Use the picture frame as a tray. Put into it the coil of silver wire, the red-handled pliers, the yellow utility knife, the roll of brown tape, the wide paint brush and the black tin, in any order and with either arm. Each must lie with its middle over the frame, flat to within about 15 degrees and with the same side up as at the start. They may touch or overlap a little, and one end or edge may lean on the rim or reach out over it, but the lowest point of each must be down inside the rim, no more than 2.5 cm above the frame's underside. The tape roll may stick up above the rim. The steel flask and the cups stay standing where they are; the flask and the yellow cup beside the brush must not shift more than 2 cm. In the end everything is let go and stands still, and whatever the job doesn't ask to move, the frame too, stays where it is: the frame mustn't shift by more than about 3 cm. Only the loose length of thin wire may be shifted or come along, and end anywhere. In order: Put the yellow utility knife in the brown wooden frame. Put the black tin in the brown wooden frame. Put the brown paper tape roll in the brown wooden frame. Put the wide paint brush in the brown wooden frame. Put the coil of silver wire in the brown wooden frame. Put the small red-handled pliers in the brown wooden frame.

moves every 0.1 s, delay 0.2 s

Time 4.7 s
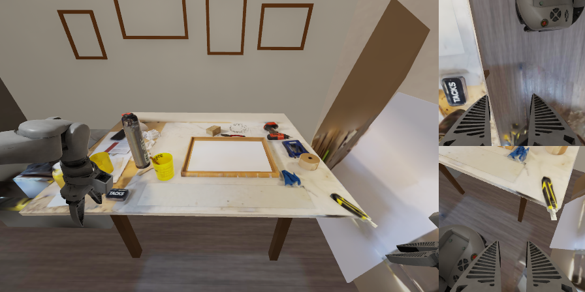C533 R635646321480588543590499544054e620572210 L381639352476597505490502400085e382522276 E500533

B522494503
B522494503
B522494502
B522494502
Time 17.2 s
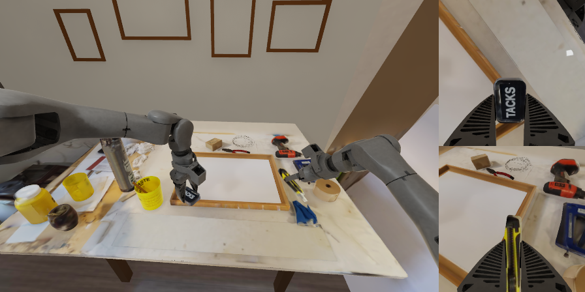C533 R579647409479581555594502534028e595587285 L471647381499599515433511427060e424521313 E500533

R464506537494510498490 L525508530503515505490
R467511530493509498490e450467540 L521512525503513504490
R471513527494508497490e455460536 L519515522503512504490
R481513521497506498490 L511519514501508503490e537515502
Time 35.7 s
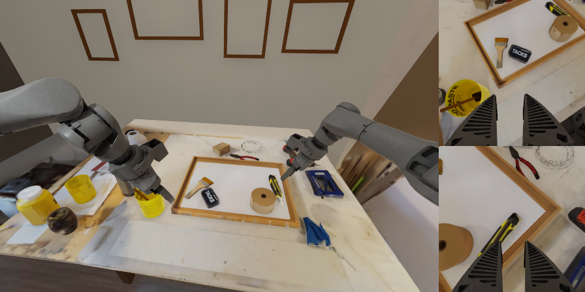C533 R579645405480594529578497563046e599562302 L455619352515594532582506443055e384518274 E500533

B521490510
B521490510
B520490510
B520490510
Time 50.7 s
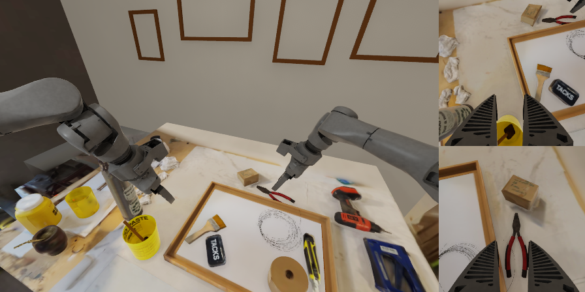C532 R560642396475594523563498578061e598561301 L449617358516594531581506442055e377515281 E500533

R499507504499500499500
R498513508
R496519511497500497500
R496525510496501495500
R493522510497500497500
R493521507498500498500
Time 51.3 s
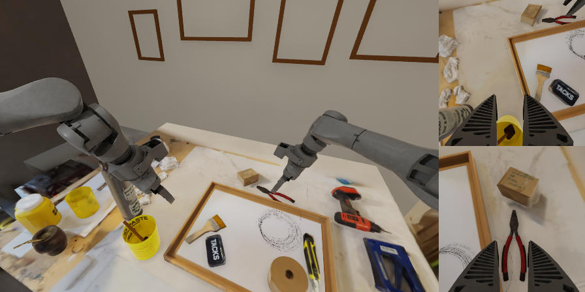C531 R560650399480596519563498577061e592562304 L449617358516594531581506442055e377515281 E500533

R496518504
R496517503
R499515501
R499514499
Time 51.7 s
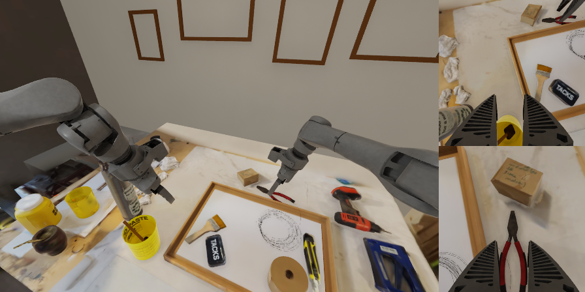C531 R558657401481597518563498577061e585563308 L449617358516594531581506442055e377515281 E500533

R500510499
R500508499
R500505499
R500504499
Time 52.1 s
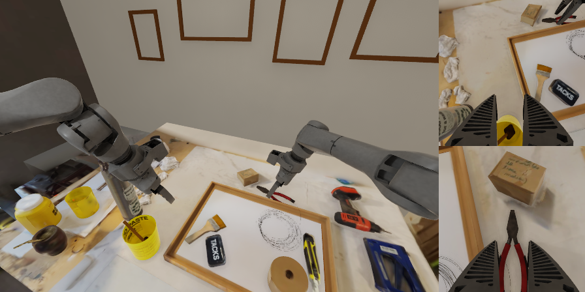C531 R558660401481597518563498577061e583565308 L449617358516594531581506442055e377515281 E500533

R501503499
R501502499
R501502499
R501502499
R501502499
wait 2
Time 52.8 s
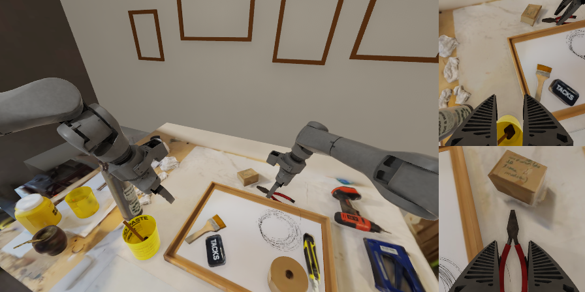C531 R558661401481597518563498577061e583565308 L449617358516594531581506442055e377515281 E500533

hold
hold
R501500500500500500460
R500500500500500500460
R500500500500500500460
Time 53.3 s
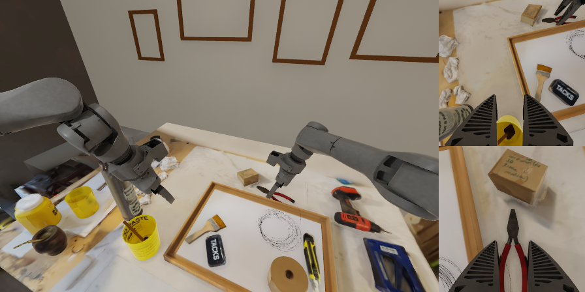C531 R558661401481597518563498577043e583565308 L449617358516594531581506442055e377515281 E500533

R500500500500500500474
R500500500500500500474
R500500500500500500474
R501494500
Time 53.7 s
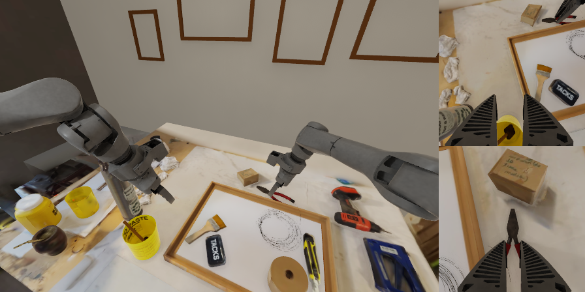C531 R558661401481597518563498577027e584565308 L449617358516594531581506442055e377515281 E500533

R501488499
R500474499
R498463498
R497467499
R496477499
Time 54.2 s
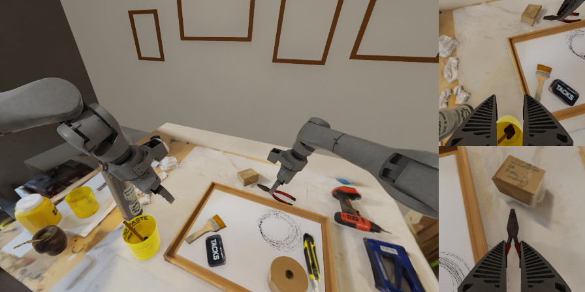C532 R558653400482597517563498578027e586563308 L449617358516594531581506442055e377515281 E500533

R496488499
R497495500
R498498500
R498498500
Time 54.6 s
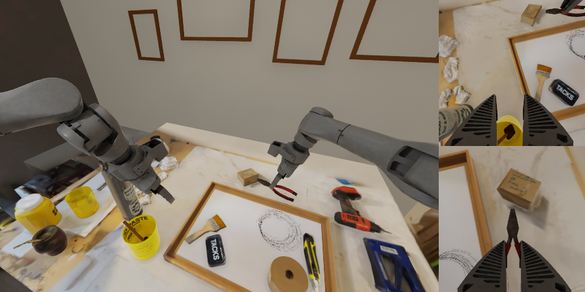C531 R557647400482597518563497578027e588560308 L449617358516594531581506442055e377515281 E500533

R498498500
R498498500
hold
hold
hold
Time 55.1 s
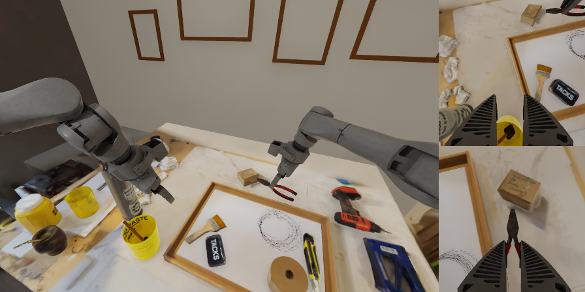C531 R557647400482597518563498577027e588560308 L449617358516594531581506442055e377515281 E500533

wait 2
R493499496
R486497493500498500490
R467493487499493501490
R454491482499489502490
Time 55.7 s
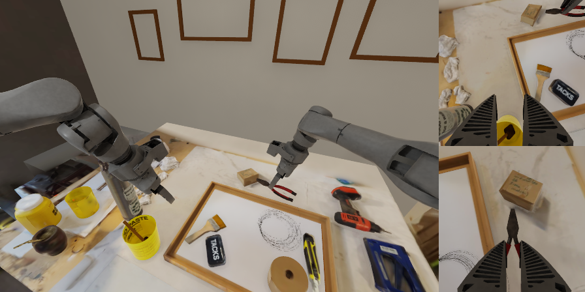C531 R554646398481597517562498578027e588560308 L449617358516594531581506442055e377515281 E500533

R443491480499486502490
R442494481499485501490
R445497485500486501490
R450500489502488500490
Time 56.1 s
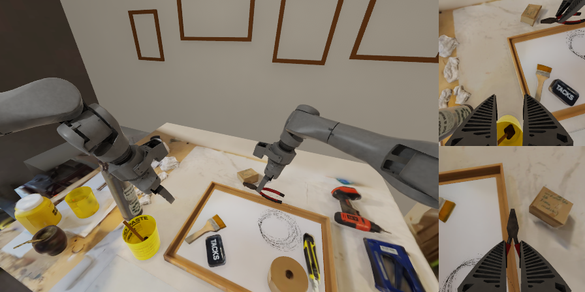C531 R534644390477597511548502588027e585560310 L449617358516594531581506442055e377515281 E500533

R457507490502490499490
R462513491502492499490e483503505
R474519494502496499490e487506501
R483520499502497499490
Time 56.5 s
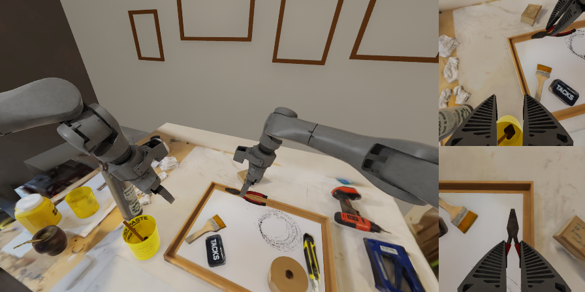C531 R517647385476597509536500593027e579561312 L449617358516594531581506442055e377515281 E500533

R491521498
R496520499
R499514500
R500509500
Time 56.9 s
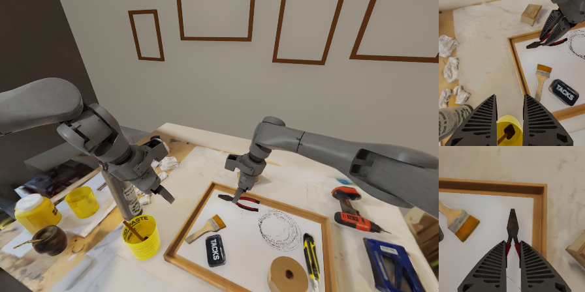C531 R512654385477597510534498594027e575563312 L449617358516594531581506442055e377515281 E500533

R500505501500500500532
R500503501500500500532
R499502501501500500529
R499502501501499500507
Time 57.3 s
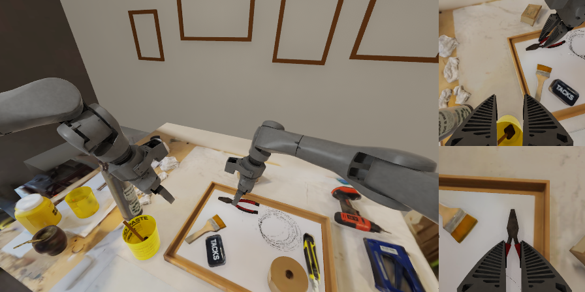C531 R512656385477597510534499594051e574565311 L449617358516594531581506442055e377515281 E500533

hold
hold
hold
hold
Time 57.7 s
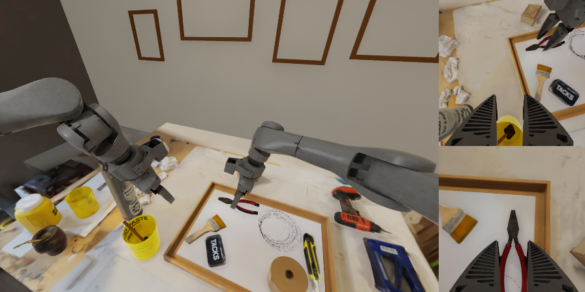C531 R512656385477597510533498594057e574565311 L449617358516594531581506442055e377515281 E500533

hold
R501492500
R502484499
R504464497500498501500
R504448494499496502500
R503445484499492503500
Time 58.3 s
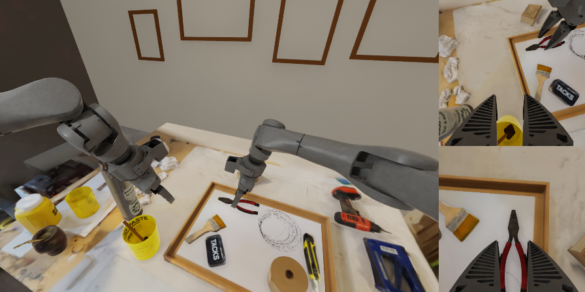C531 R512650383476597509532499595057e578562311 L449617358516594531581506442055e377515281 E500533

R501449473499488503500
R501465476499492502500
R500477486500497501500
R500489493e508487501
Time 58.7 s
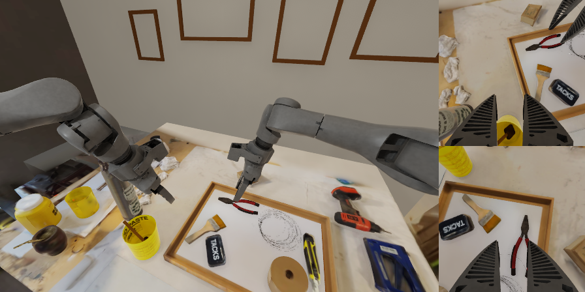C532 R513632375472596504519501598057e586553312 L449617358516594531581506442055e377515281 E500533

R500494499e505489502
R501495504
R500497502
hold
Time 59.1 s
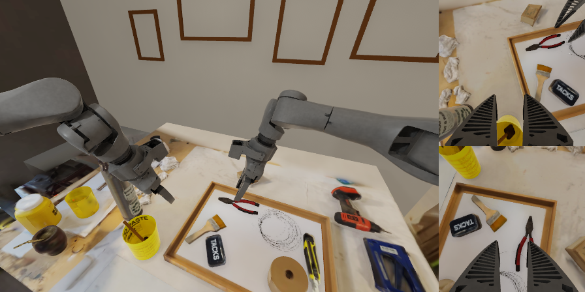C532 R513629373471596504519502598057e588550312 L449617358516594531581506442055e377515281 E500533

hold
hold
hold
hold
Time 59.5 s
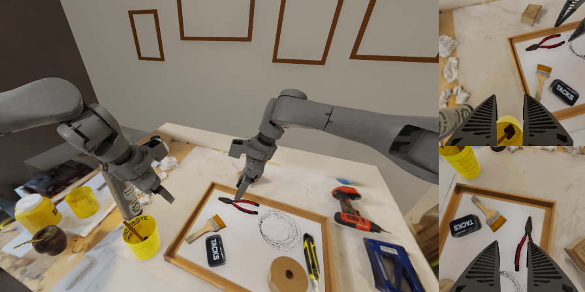C531 R512629373471596504519502598057e588550312 L449617358516594531581506442055e377515281 E500533

hold
hold
hold
hold
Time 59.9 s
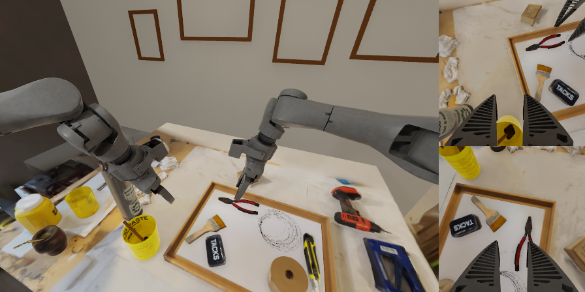C531 R513629373471596504519502598057e588549312 L449617358516594531581506442055e377515281 E500533

hold
hold
hold
hold
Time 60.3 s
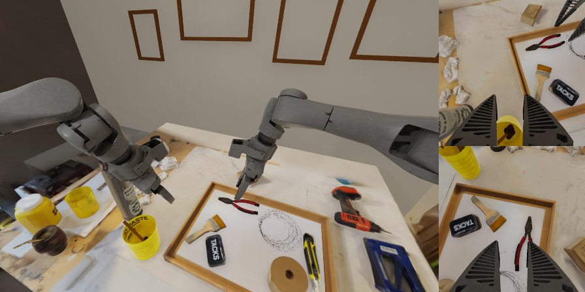C531 R513629373471596504519502598057e588549312 L449617358516594531581506442055e377515281 E500533

done
